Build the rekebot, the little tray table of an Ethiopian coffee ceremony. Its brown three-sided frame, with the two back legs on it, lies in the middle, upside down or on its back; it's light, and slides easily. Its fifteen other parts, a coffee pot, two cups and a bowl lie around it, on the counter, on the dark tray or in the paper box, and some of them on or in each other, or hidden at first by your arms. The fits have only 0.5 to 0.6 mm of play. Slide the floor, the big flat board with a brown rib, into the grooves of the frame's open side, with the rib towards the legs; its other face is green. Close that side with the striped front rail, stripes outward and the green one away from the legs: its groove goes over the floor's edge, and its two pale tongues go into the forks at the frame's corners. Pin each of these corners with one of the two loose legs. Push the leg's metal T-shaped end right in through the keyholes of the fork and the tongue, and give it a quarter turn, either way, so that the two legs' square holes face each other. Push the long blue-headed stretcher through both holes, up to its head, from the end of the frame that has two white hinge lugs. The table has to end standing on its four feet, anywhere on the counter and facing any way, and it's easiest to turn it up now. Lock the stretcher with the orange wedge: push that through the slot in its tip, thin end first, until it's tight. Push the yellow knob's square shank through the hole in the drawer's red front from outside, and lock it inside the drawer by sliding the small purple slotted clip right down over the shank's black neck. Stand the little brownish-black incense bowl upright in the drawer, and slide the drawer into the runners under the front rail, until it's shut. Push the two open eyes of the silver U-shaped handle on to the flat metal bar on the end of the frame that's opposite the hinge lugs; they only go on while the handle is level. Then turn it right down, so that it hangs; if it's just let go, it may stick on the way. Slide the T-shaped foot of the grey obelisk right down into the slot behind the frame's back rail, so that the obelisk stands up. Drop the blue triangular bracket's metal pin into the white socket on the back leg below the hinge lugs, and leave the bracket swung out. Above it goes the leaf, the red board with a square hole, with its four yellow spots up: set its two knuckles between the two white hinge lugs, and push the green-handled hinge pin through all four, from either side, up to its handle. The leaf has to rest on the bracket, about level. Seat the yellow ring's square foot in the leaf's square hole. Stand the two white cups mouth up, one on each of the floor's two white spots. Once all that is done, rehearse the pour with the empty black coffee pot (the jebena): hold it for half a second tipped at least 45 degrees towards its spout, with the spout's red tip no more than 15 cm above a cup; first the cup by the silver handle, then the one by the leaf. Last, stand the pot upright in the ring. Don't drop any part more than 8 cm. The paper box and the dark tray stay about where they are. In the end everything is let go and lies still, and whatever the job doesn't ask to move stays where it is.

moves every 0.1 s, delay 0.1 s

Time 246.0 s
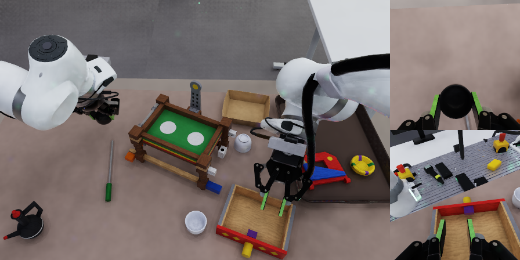C551 R545663327469553421410512543038e595562287 L432661400501594534600500498051e394553278

R524471504512506488500 L530457480500502500490
R524470504512507488500 L531459479500503500490
R524470504512507489500 L533462477500503501490
R523470504512507489500 L536463477500503501490
R512483501503515486500 L532472479
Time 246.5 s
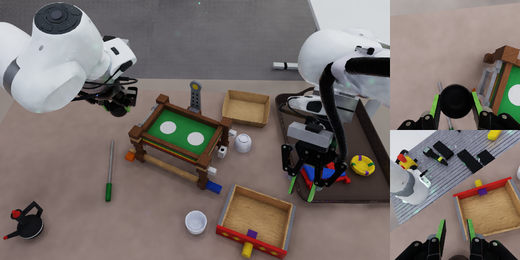C551 R558647330477576439421522557038e581553263 L450640388503594534600500491051e384550270

R503496499495523483500 L525480483500502500490
R497504500492525483500 L522483485
R499501503496516489500 L514487489
R498497501496516489500 L516488488500501501490
R498498499494522484500 L521490487500503500490
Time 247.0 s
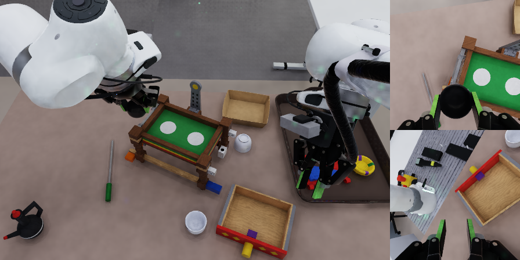C551 R560645330478578442459546579038e576553258 L463631379504594533599500488051e384550268

R498498499493525482500 L529487482500503500490
R498499500496516488500 L518490488
R498498500496516489500 L517493490500501500490
R499499500494522484500 L522495487500502500490
R498499500493525482500 L531494481500503500490
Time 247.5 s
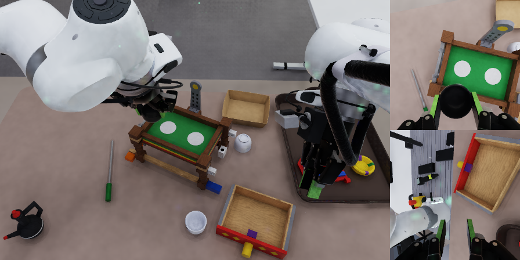C551 R560645330477578442502560580038e575553257 L475628372506594533599500483051e386550267

R497499500495516488500e502500499 L519495488
R498498500496516489500e502499499 L517497490501501500490
R499498500494522484500 L521499487501502500490
R499499500493525482500 L532500481500502500490
R498499500496516488500 L521500489
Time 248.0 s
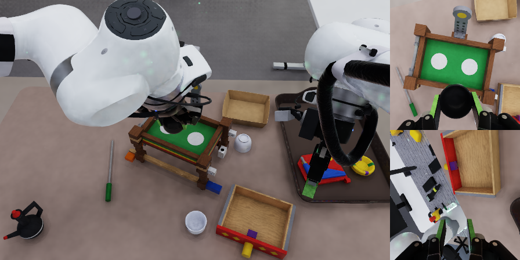C551 R560645329477578442550561562038e574553256 L488628363507594533598500478051e390550267

R505492502502507494500 L517501491500501500490
R511485504507504495500 L521503487501502499490
R515481503509505494500 L530507481501503499490
R508488500505503496500 L520505489
R508491501504503497500 L516505492500501500490
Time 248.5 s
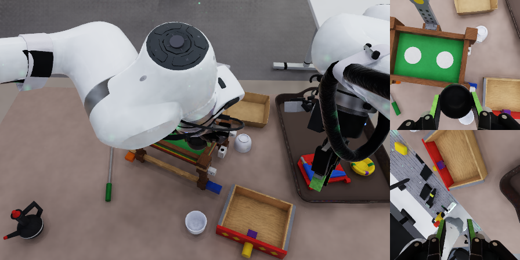C551 R565640331481585450566549557038e568554249 L501631355508594533597500475051e397551267

R512488504506504496500 L520507489500502500490
R516483504509505494500 L528513483500503500490
R508488500506503496500 L520509490
R508493501505503497500 L515508493
R512492504507505497500 L518511490501501499490
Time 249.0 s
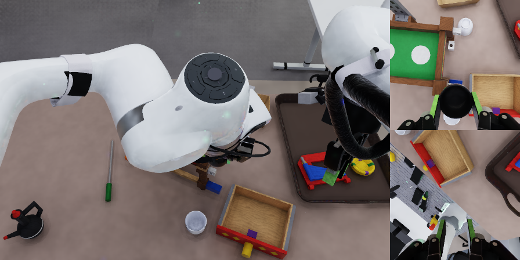C551 R570634332485591461574536556038e561556242 L511637348509594532596501471051e404552268

R515487504509506495500 L527519485501502499490
R507491500506503496500e495504485 L518513491
R507495502505503497500e498503488 L514510495501501500490
R513495504507505497500 L516513492500502500490
R516492504509506496500 L523523487
